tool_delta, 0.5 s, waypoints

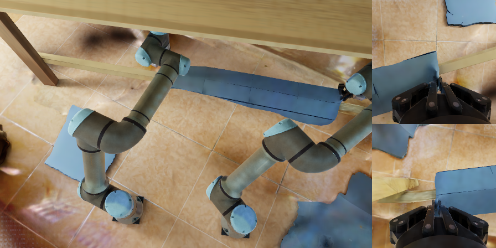R 778 1191 651, 0 100 3, -94 -1 33, 11. L -109 1191 821, 1 100 3, -88 -1 47, 9. Camera 1471, 0 92 39, 100 0 0

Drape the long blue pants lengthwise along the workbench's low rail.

R500499500500500500490 L500500500500500500491
